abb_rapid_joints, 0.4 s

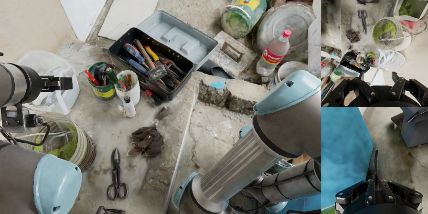R joints 43 -61 155 -176 -122 -35, 160 -393 60, -47 -28 -84, 8 93 -35, 12. L joints 72 -127 112 -103 -82 -16, 371 270 569, 48 0 -88, -1 100 0, 88. Camera 75 13 1112, 39 -3 -92, -3 -100 2
T_ROB_R: MoveAbsJ [43.1,-60.8,155.3,-176.3,-122.0,-34.5], vmax, fine, tool0;
T_ROB_R: g_MoveTo 12.3;
T_ROB_L: MoveAbsJ [72.2,-127.0,111.9,-102.7,-81.6,-16.1], vmax, fine, tool0;
T_ROB_L: g_MoveTo 87.6;

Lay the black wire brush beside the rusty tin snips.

T_ROB_R: MoveAbsJ [44.9,-63.1,154.1,-172.0,-120.8,-33.0], vmax, fine, tool0;
T_ROB_R: g_MoveTo 0.5;
